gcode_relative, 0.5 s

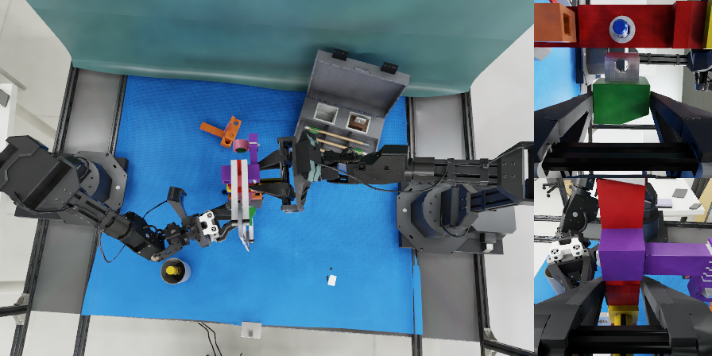R -2 14 291, -12 96 -25, 99 12 0, 30. L -67 34 182, 43 -90 -3, 1 -2 100, 48. Camera -195 -21 1047, 25 1 -97, 8 -100 1

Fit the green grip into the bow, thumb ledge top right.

T1 G91 G1 X-0.2 Y-0.3 Z0.0 A0.2 B0.0 C0.1 S0.0
T2 G91 G1 X0.5 Y1.4 Z0.4 A0.6 B0.1 C0.5 S4.2
